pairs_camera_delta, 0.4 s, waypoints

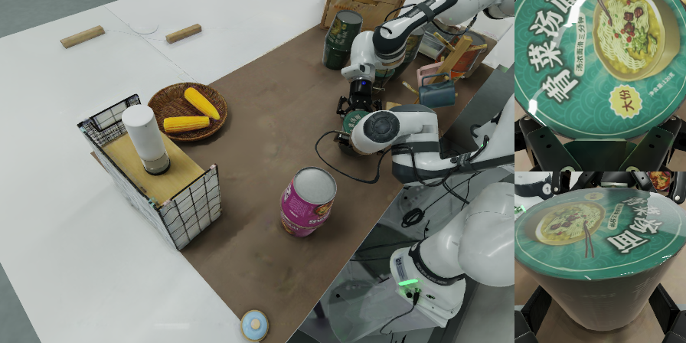R 350 -152 967, -12 98 -13, -99 -12 7, 88. L 328 -84 931, 17 4 98, 93 33 -17, 88. Camera 755, 7 -55 -83

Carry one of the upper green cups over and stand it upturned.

R: position x=+17 y=-63 z=-12 rotation rx=+3.7 ry=+0.0 rz=+1.8 | L: position x=-15 y=-3 z=-57 rotation rx=+1.3 ry=+2.2 rz=+1.9 grip=-1
